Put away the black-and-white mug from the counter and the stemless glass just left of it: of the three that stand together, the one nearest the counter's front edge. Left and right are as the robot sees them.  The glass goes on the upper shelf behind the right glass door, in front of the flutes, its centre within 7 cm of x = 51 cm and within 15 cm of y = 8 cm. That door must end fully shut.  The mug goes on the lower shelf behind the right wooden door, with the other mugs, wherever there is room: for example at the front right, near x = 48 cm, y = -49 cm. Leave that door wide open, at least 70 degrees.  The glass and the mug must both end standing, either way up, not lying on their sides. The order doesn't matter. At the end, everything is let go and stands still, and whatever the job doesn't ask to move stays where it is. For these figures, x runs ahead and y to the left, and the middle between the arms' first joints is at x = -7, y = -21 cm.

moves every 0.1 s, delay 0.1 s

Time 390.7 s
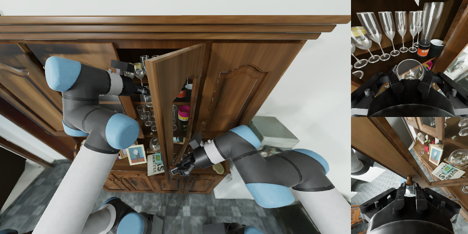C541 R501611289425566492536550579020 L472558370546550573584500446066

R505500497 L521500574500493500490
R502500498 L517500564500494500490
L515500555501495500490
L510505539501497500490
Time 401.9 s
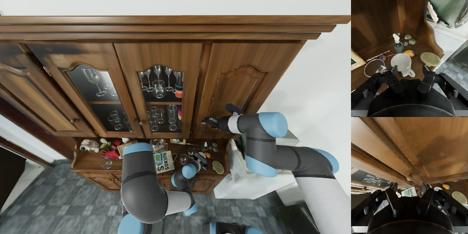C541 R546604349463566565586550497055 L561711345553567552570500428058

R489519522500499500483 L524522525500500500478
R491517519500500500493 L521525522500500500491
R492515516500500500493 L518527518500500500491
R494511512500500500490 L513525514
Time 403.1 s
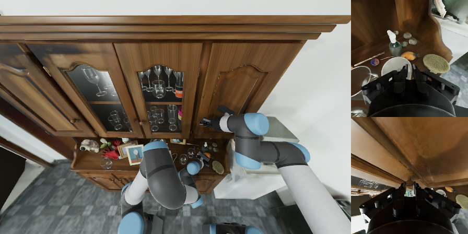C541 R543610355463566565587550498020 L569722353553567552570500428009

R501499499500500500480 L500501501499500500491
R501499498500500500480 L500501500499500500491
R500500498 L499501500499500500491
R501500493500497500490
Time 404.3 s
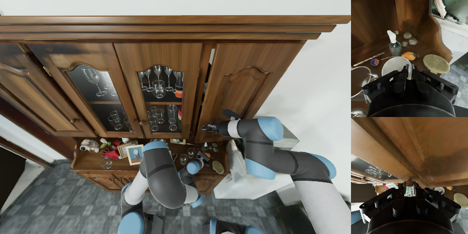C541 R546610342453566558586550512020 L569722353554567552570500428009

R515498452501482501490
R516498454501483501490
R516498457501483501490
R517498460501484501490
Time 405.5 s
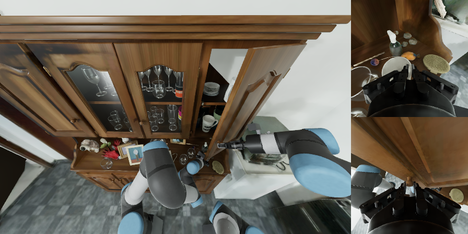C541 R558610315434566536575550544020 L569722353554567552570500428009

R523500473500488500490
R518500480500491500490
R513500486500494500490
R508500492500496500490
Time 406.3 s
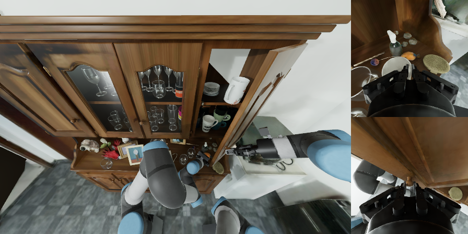C541 R564610308431566529569550552020 L569722353554567552570500428009

hold
R505499494500498500490 L499492496
R510498490500495500490 L498484493500501501491
R516497483500492500490 L497469487500502501491
R521497479500489500490 L497455482500504500491
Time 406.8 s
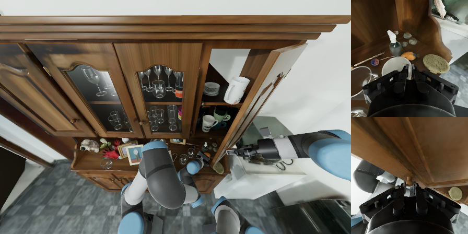C541 R566610306430566527568550554020 L568719352553567551569500428009

R526497475500487500490 L498438478501505500491
R529497474500486500490 L500426475501507500491
R533497472500484500490 L506415475501509500491
R536497471500483500490 L511407475500511499491
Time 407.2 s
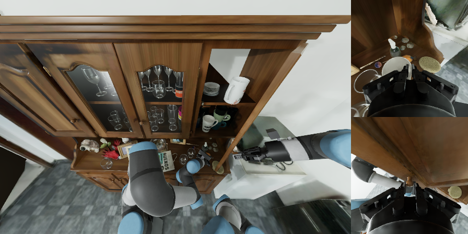C541 R572610300427566518561550561020 L568703347556567548565500424009

R543497469501481501490 L514402477500513499491
R549497468501479501490 L516399478500513499491
R556498467501477501490 L515397481500513499491
R562498468501475501490 L513396484501513499491
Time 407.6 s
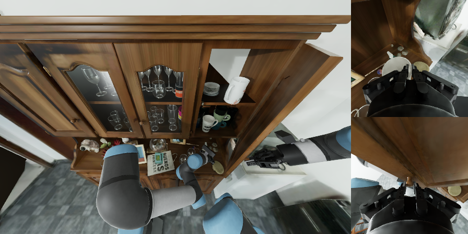C541 R582609294425566507551550570020 L572684342560568543558500419009

R564498471500475500490 L510395488501513499491
R564499475500475500490 L507394491501512499491
R560499480500478500490 L505395494501512499491
R556499485500480500490 L503397496500511499491
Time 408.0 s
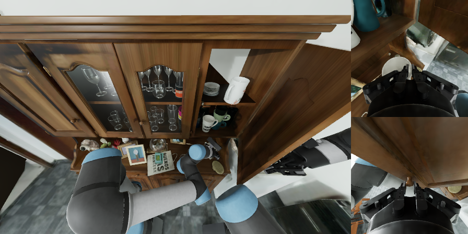C541 R597609287425566491536551579020 L574660340564567537549500413009

R548499489500483500490 L502404497500510499491
R541499493501485499490 L502412498500509499491
R529499496501490499490 L501424498500508499491
R519499498501493499490 L501435498501507500491
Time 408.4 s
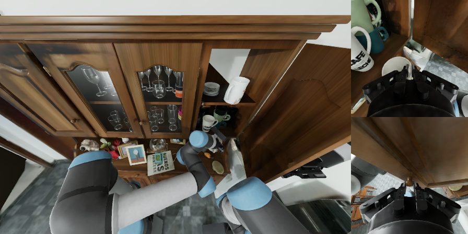C541 R608609284427566481524551583020 L575638339567567531542500409009

R510499500501496500490 L500453498501505500491
R505499501 L500468499501503500491
R502499501 L499481499
R501499501 L499488499
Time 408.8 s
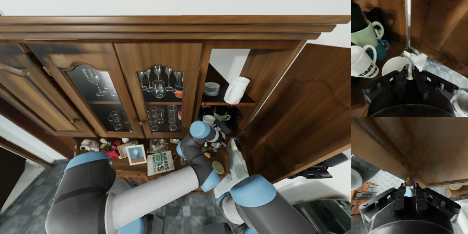C541 R610609283428566478521551584020 L576629339568568528538500408009

L499492499
L499494499
L499495499
L499496500
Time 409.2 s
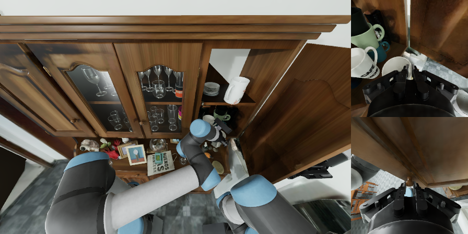C541 R611609283428566478521550584020 L576627339568568528538500408009

L499498500
hold
hold
hold
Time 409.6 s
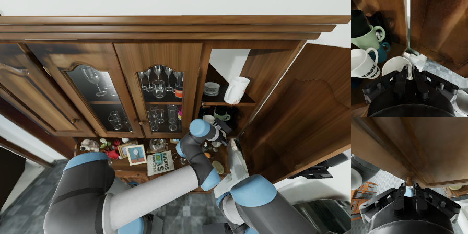C541 R611609283428566478521550584020 L576626339568567529538500408009

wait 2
L509503504
L518504509500498500491
L529505515
L538506520500496500491
L548507524500496500491
L555508527500495500491
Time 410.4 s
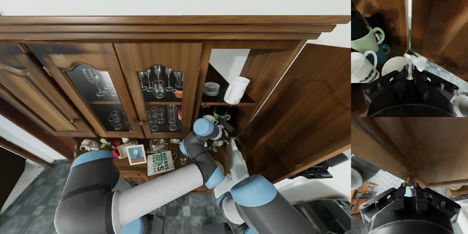C541 R611609283428566478521550584020 L582628343568567530540501408009

L561509529500495500491
L565509530500495500491
L562509534499495500491
L557509537499495500491
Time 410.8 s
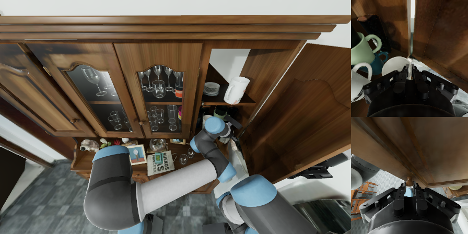C541 R611609283428566478521550584020 L597629349566567533544501410009

L547508540499495500491
L538507542500495500491
L529507539500496500491
L522507536500497500491
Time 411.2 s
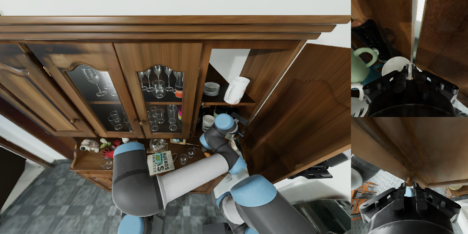C541 R611609283428566478521550584020 L608630358565567535547500412009

L515509527
L510512519
L507512512
L504511507
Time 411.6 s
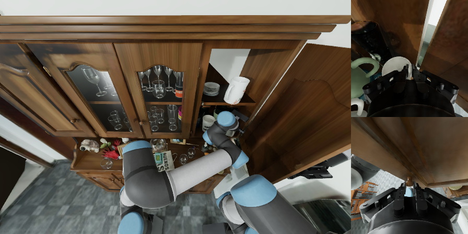C541 R611609283428566478521550584020 L611632364565567536549500413009

L503510504
L502509502
L501508501
L501507500
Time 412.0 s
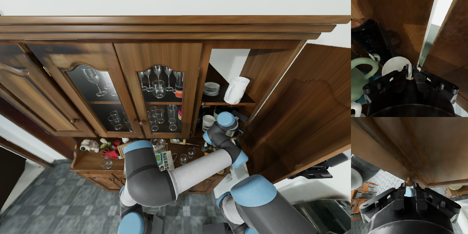C541 R611609283428566478521550584020 L612634365565567537549500413009

L501506500
L501505500
L501505500
L501505500
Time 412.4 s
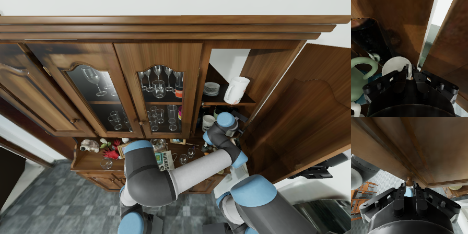C541 R611609283428566478521550584020 L612634365565566537549500413009

L501505500
L501505500
R500498501500501500531 L501504500499499501517
R500498501500501500531 L500504500499499501517
R501498501500501500531 L500503500499499501517
R501498502501501500531 L500502500500500501517
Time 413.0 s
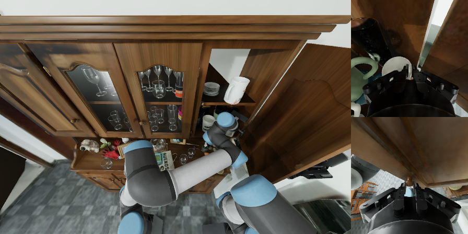C541 R611609283428566478521551584029 L612634365565567537549500413017

R504495502501500500522 L496496497500500501509
R507492503501500500507 L491490495
R512487504 L484478490
R516484505 L477467486
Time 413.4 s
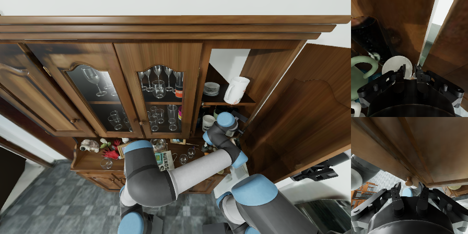C541 R612608284428566479521550584051 L611633365564567537549500413026

R519482506 L463471477
R520481506 L450479469
R515485504 L443487465
R511489502 L439493463
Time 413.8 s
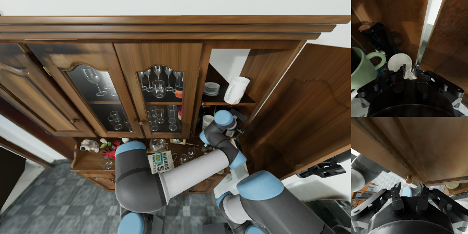C541 R616604286428566479521550584051 L602628360564567537549500413026

R506494501 L444495466
R503497500 L450496470
R501498499 L464496478
L477496485
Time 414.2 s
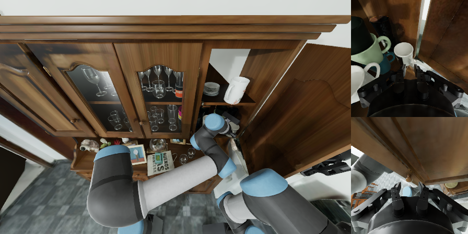C541 R618603286428566479521550584051 L588627352564568536549500413026

L487496491
L494496495
L497496497
L499497499
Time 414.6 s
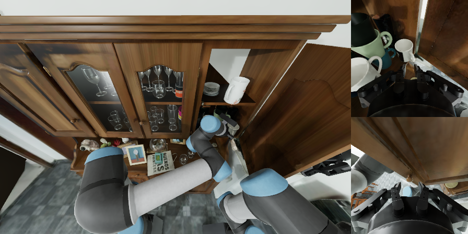C541 R618602286428566479521550584051 L585627350564568537549500413026

L500498499
L500499500
hold
hold
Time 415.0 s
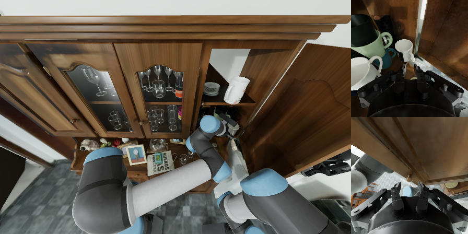C541 R618602286428566479521550584051 L585626350564567537549500413026

hold
hold
hold
hold
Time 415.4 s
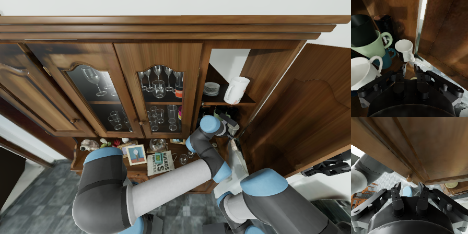C541 R618602286428566479521550584051 L585626350564567537549500413026

hold
hold
hold
hold
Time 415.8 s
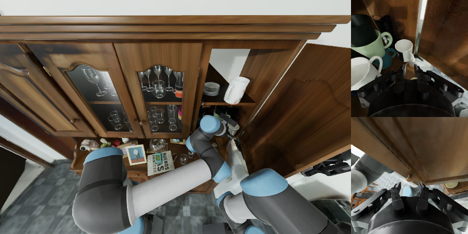C541 R618602286428566479521550584051 L585626350564567537549500413026

hold
hold
hold
hold
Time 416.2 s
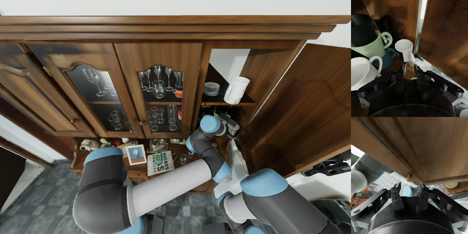C541 R618602286428566479521550584051 L585627350564567537549500413026

done
